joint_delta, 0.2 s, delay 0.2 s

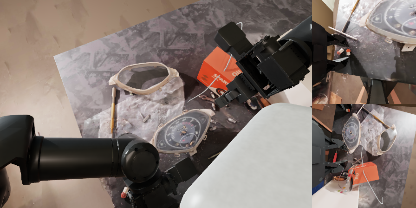R joints -55 -74 56 -141 -163 36 -88, 272 -206 162, 13 2 -99, 16 -99 0, 34. L joints -92 25 -121 -133 135 62 69, 174 136 23, 10 16 -98, -99 0 -11, 42. Camera 167 76 772, 28 -15 -95, -47 -88 0

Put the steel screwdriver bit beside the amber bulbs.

R500500500500500500500501 L421528593577555598386489
